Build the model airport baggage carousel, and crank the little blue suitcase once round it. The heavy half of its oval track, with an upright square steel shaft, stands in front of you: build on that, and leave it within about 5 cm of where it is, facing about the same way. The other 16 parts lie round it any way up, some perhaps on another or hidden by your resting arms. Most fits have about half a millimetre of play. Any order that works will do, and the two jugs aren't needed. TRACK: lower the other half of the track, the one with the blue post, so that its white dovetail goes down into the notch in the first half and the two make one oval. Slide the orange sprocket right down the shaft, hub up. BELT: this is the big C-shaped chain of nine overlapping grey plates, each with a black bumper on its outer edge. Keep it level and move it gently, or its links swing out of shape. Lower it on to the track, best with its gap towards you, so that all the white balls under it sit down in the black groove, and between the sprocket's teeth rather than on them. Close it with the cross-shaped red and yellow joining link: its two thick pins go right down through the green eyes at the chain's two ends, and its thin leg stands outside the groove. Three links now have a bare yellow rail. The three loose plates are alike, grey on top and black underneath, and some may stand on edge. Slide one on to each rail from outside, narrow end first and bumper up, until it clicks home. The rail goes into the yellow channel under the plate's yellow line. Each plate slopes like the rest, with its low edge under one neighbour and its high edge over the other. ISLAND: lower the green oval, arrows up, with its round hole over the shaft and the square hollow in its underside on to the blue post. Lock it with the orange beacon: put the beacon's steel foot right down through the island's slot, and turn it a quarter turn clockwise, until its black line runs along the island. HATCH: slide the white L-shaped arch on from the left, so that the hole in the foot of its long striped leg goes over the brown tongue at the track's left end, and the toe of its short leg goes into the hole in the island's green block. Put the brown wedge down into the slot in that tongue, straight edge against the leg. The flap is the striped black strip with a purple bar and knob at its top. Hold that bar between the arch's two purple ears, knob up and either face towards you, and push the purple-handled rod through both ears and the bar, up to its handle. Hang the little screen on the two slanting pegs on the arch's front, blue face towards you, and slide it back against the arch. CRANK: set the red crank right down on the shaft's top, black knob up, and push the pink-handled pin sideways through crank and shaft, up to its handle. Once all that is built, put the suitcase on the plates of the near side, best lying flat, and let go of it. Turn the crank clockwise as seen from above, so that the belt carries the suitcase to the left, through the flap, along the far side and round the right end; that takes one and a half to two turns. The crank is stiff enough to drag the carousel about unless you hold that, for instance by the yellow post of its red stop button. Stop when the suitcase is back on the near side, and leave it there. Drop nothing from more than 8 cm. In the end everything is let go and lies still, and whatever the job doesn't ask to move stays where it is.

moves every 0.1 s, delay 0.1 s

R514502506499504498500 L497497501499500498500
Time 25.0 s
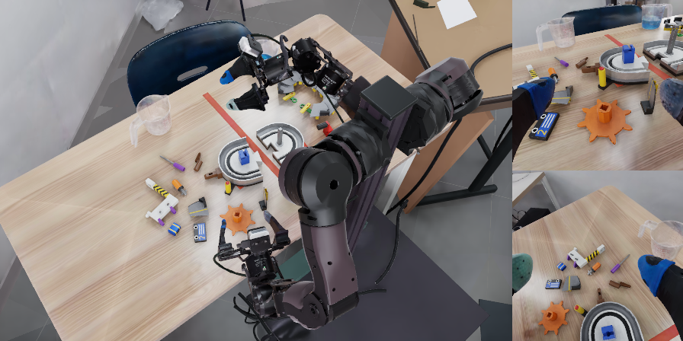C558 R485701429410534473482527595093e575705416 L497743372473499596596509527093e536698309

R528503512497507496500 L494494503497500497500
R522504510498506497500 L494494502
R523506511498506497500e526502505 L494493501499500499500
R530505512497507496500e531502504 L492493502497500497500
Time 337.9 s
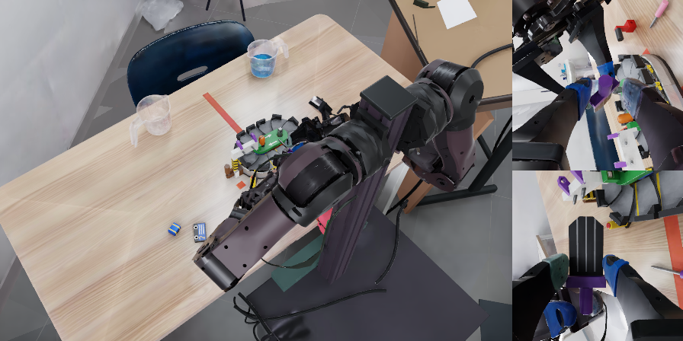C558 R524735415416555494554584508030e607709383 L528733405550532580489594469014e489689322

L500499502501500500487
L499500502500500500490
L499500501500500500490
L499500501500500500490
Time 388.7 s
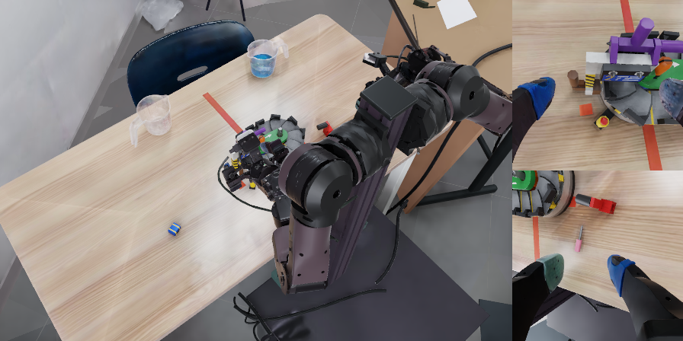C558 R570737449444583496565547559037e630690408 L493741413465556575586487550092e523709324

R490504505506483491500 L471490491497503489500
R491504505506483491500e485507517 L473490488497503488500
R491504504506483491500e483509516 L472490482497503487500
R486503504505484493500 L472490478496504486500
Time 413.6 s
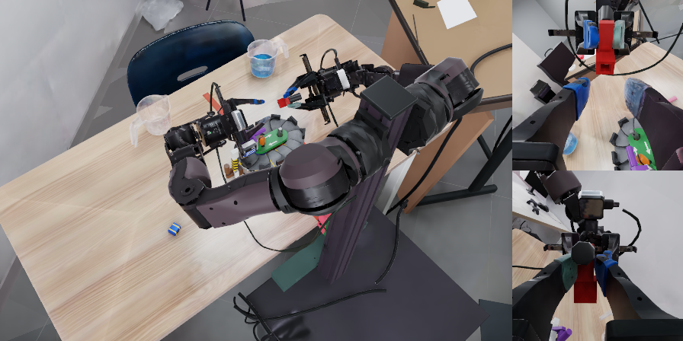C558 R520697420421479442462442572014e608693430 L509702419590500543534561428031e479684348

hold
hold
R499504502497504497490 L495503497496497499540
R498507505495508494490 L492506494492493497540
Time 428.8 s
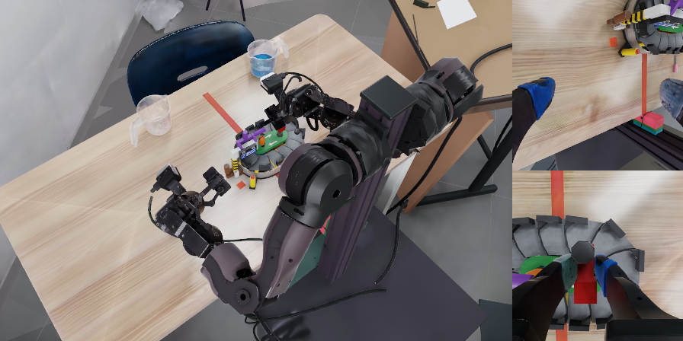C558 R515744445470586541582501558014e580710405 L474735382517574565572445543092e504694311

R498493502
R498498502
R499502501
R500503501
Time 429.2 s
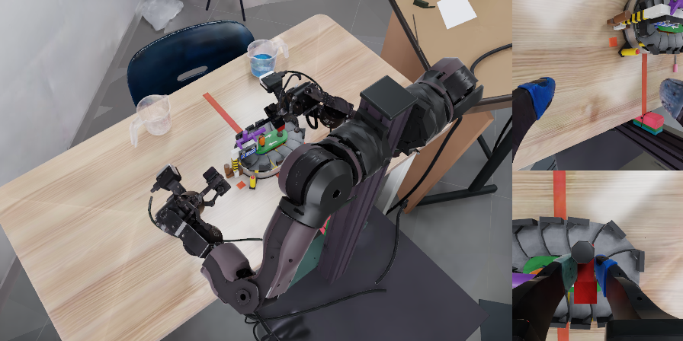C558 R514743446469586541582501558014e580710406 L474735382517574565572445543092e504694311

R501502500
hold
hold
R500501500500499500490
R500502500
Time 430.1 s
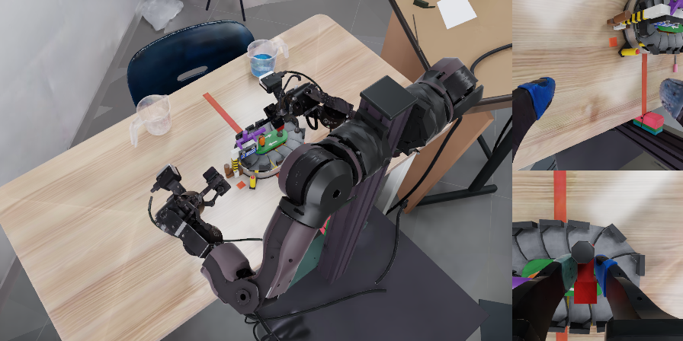C558 R514744446469585542581501558014e580710406 L474735382517574565572445543092e504694311

R502505500
R503504500
R503504500
R502505500
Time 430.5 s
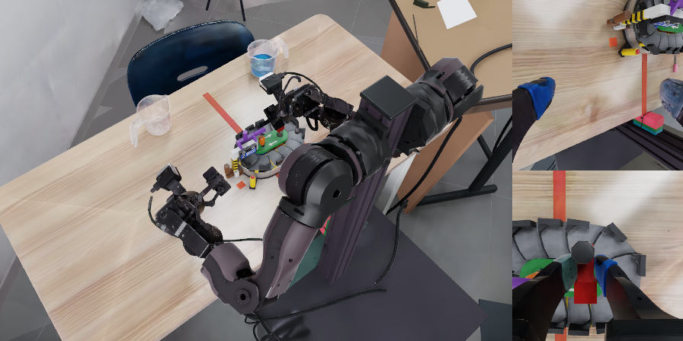C558 R514745446468585542581501559014e580710405 L474735382517574565572445543092e504694311

R503505500
R503505499
R503505499
R504505499
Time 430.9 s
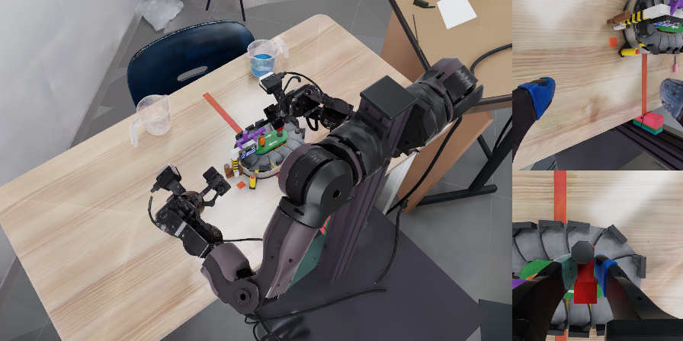C558 R514745446468585542581502559014e580710405 L474735382517574565572445543092e504694311

R504505499
R503504499
R503504499
R503504499
R503504500
R503503500
R503503499
R503503499
R503503499
R502503499
R503503499
R503503499
R502503499
R502500499
R502497499
R501495499
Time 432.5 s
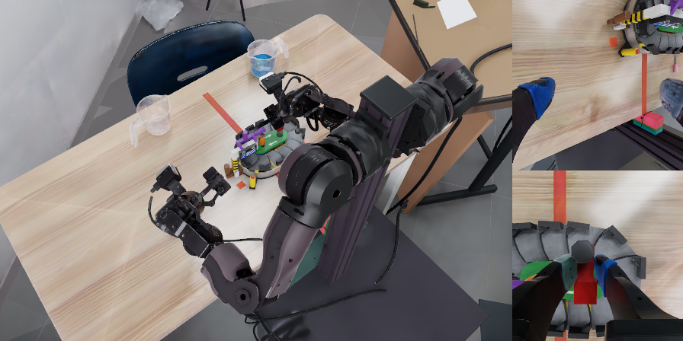C558 R514745446468585542581501559014e580710405 L474735382517574565572445543092e504694311

R499492500500499501490
R496487501
R496486501
R494487502502499502490
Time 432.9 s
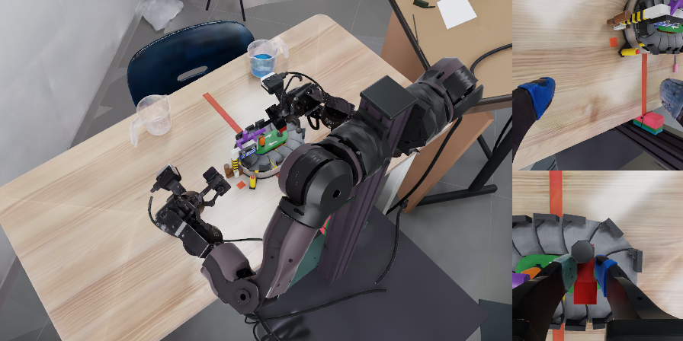C558 R516744446470587540581501559014e581710406 L474735382517574565572445543092e504694311

R494490503502500503490
R494491503502500503490
R494491502502499502490
R494491502502499502490
R494491502502500503490
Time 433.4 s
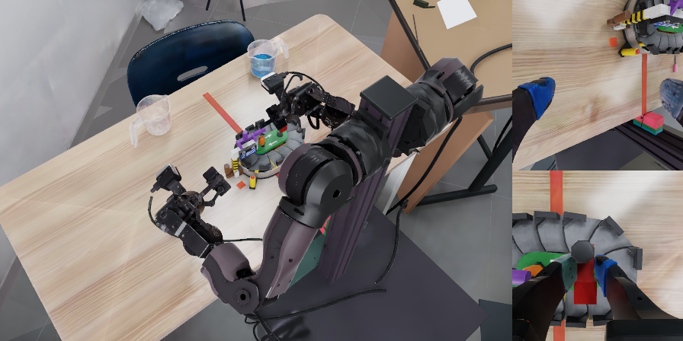C558 R516744446470587540581501559014e581710406 L474735382517574565572445543092e504694311

R495492502
R497495501
R498497501
hold
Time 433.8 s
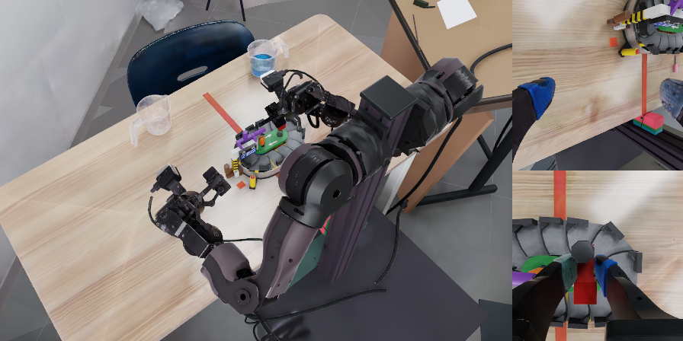C558 R515742446468586541581502559014e580710406 L474735382517574565572445543092e504694311

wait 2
R500501500
R500501501501501500490
R501502501
R501504500501502500490
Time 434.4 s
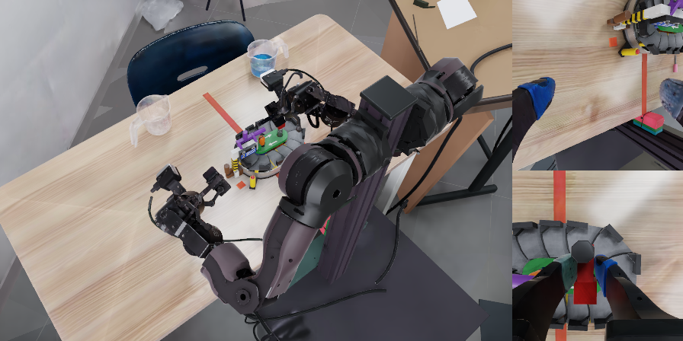C558 R514742447468585542581501559014e580710406 L474735382517574565572445543092e504694311

R501505500
R501507498
R502507497
R502505497
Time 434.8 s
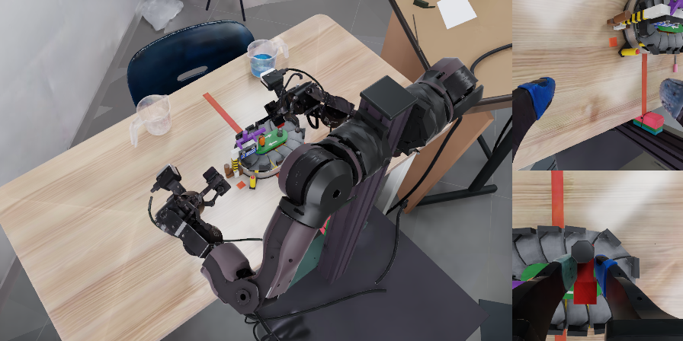C558 R514742447468584544582501557014e580710406 L474735382517574565572445543092e504694311

R501504497
R501504498
R501504498
R501503498
R501502498
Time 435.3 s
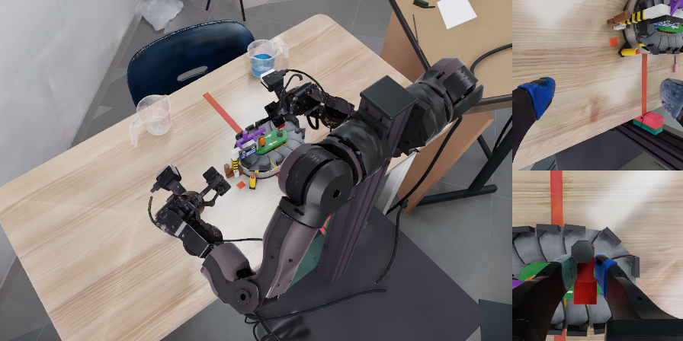C558 R514743447468584544582501557014e580710406 L474735382517574565572445543092e504694311

R501502499
hold
hold
hold
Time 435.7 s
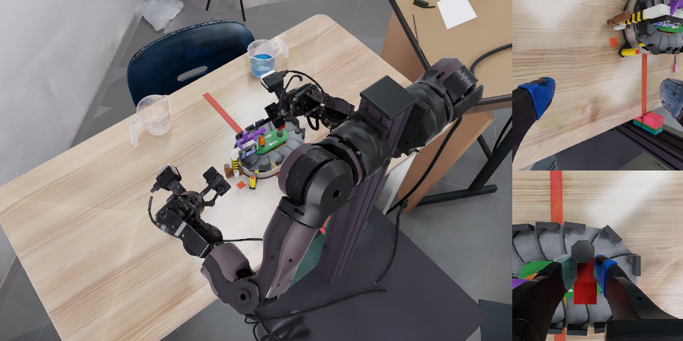C558 R515743447469584544582501557014e580710405 L474735382517574565572445543092e504694311

hold
R500499499
R501499499499501499490
R501498498
R499496499
R498499500
R498502500
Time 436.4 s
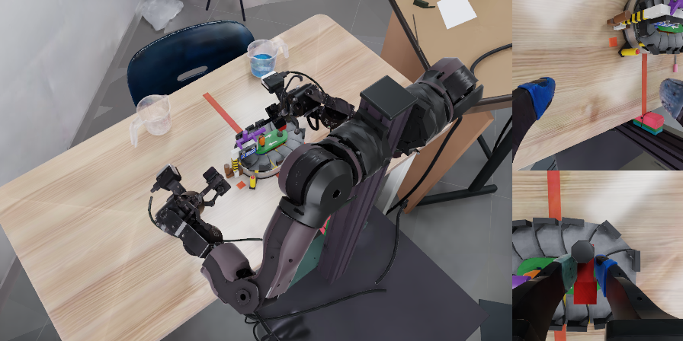C558 R515744446470585543583500556014e580710405 L474735382517574565572445543092e504694311

R499502499
hold
hold
hold
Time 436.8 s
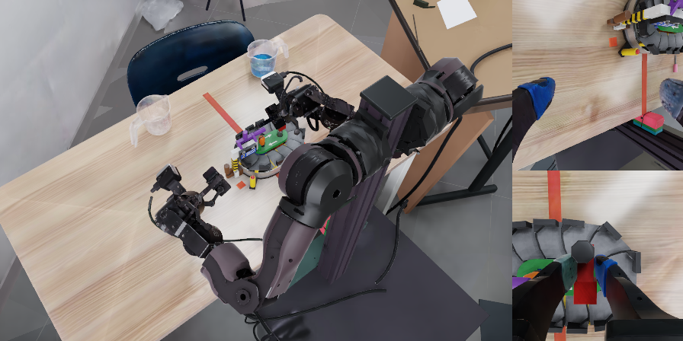C558 R515744446470585543583500556014e580710405 L474735382517574565572445543092e504694311

hold
R499499500500501500490
R499497500
R499496500500502500490
R499495501
R499498501
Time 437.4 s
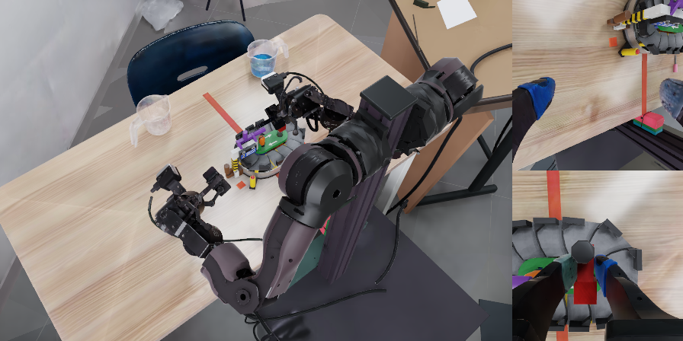C558 R515744446472586543584500555014e580710405 L474735382517574565572445543092e504694311

R498501502
R499501501
hold
hold
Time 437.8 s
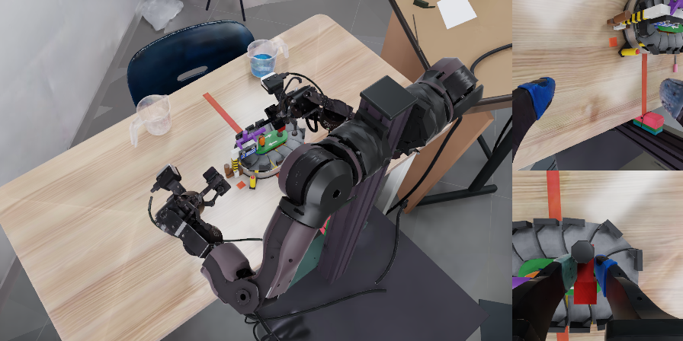C558 R515744446471585544584500555014e580710405 L474735382517574565572445543092e504694311

hold
R500498501
R500496502
R500495502500501501490
R499494503
R499498503
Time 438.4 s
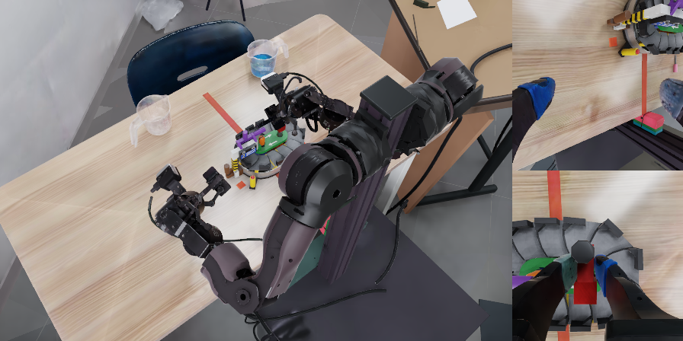C558 R515744446471585543584501554014e580710405 L474735382517574565572445543092e504694311

R500502503
R501502502
R501502501
hold
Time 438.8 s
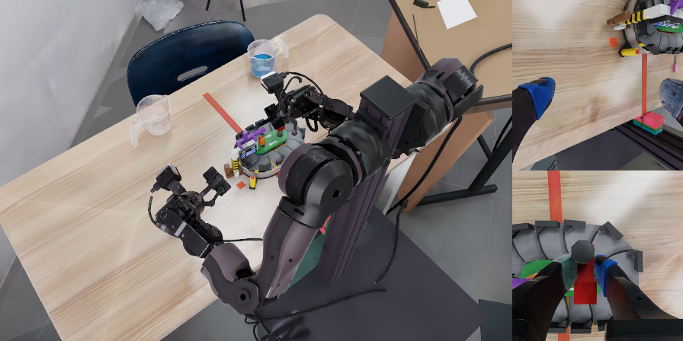C558 R515744446471585544584501554014e580710405 L474735382517574565572445543092e504694311

hold
hold
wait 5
R500501500
R500502500
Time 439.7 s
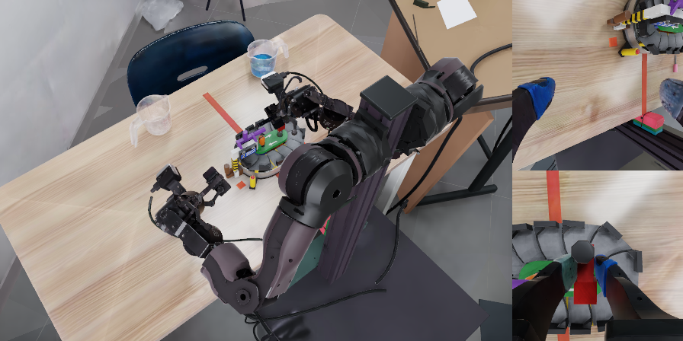C558 R515744446471585544584501554014e580710405 L474735382517574565572445543092e504694311

R501502500
R501502500500501500490
R501502500
R501503500
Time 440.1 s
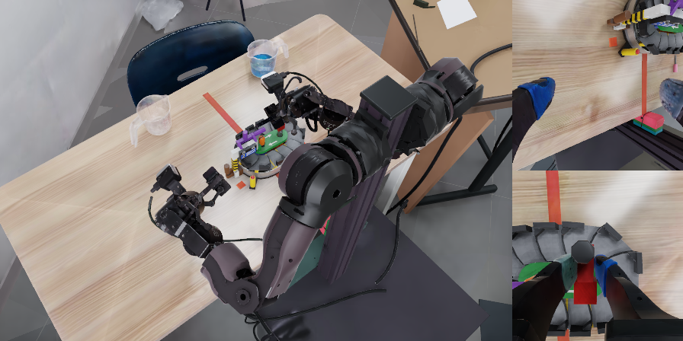C558 R515744447471585545584501554014e579710405 L474735382517574565572445543092e504694311

R501503500
R501504500
R501504499
R501504499
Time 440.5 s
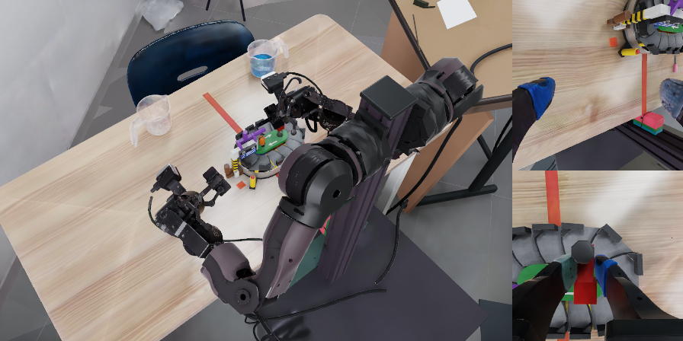C558 R514745447470584545585501553014e579710404 L474735382517574565572445543092e504694311

R502504498
R502504498
R502504498
R502504498
R502504498
R502504498
R502503498
R502503498
R502503499
R502503499
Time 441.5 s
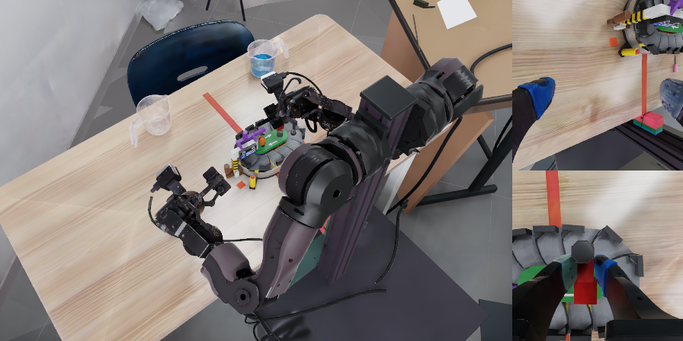C558 R514745447470584546585501553014e579710404 L474735382517574565572445543093e504694311

R502503499
R501503498
R501503498
R502503499
R502503499
R502500499
R501497499
R501494499
R499491499
R497487503
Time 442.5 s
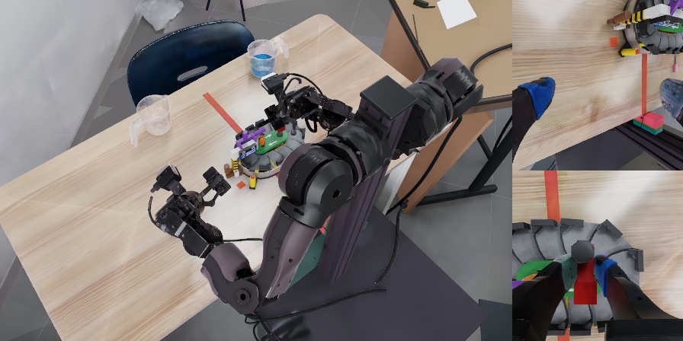C558 R515745446472586543585501553014e579710404 L474735382517574565572445543093e504694311

R496486504503500502490
R496487505503500503490
R496489505503500502490
R497491504
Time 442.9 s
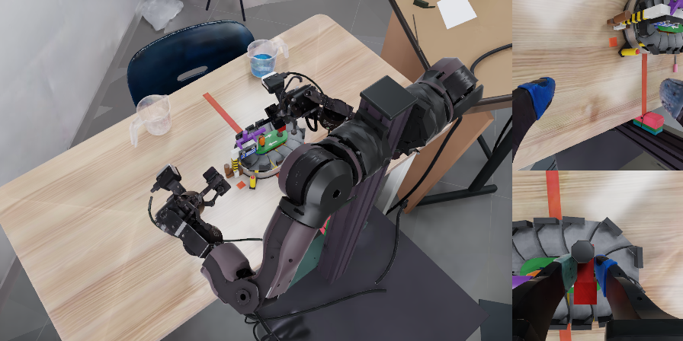C558 R515744446472586543585501553014e579710404 L474735382517574565572445543093e504694311

R496492504502500502490
R495491504502500502490
R496491505502500502490
R496493503
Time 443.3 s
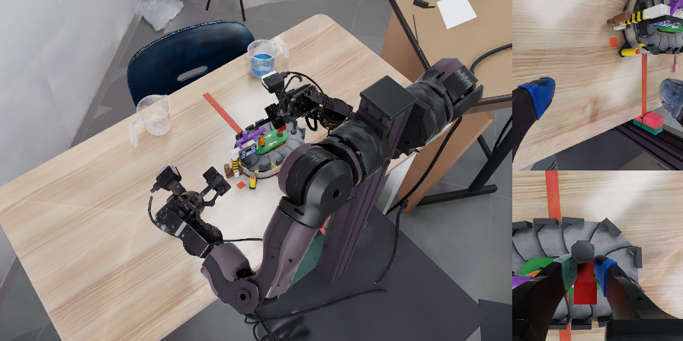C558 R515743446471585544585501553014e579710405 L474735382517574565572445543093e504694311

R498496502
R499498501
hold
hold
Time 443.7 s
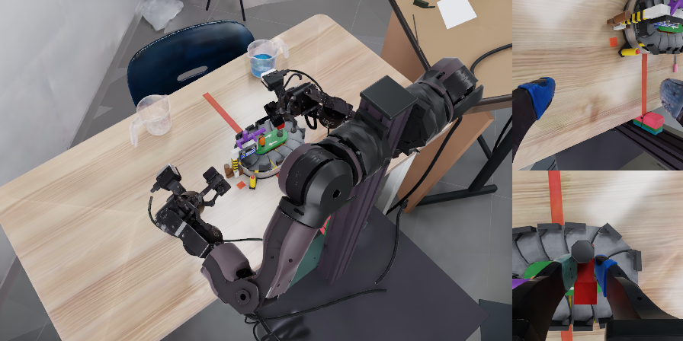C558 R514742446471585544585502553014e579710405 L474735382517574565572445543093e504694311

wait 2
R501501500501499500490
R502502500
R503503499
R502504498
R502504498
